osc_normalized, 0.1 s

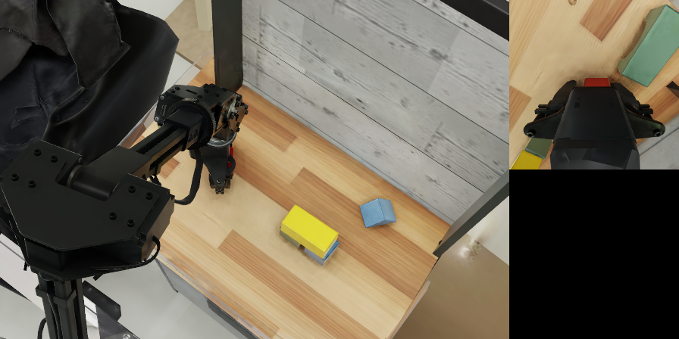R 306 72 15, -2 -1 -100, 82 58 -2, 42. Camera 86 -132 764, 29 21 -93, 58 -82 0

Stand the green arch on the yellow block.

[-0.011, 0.000, 0.018, -0.018, 0.016, 0.019, -0.52]
